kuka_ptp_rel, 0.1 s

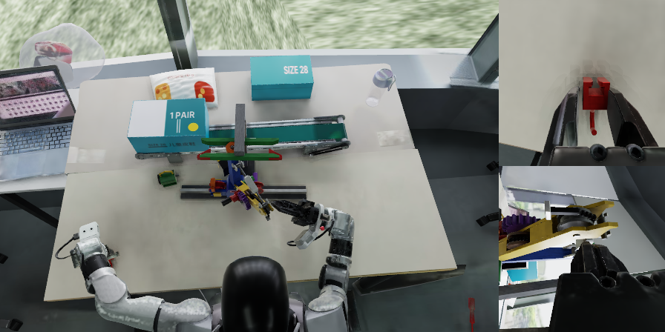R joints -40 -18 -21 21 -16 -88 48, 282 -55 227, 25 93 27, -20 -22 95, 0. L joints -56 89 -64 49 -75 60 -31, 211 434 21, 18 6 -98, 34 -94 0, 22. Camera -30 8 1063, 45 0 -90, -3 -100 -2

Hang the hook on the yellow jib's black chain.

L: PTP_REL {A1 -0.19, A2 -0.12, A3 -0.07, A4 0.07, A5 0.25, A6 0.16, A7 0.03}
L: GRIP(0.0)
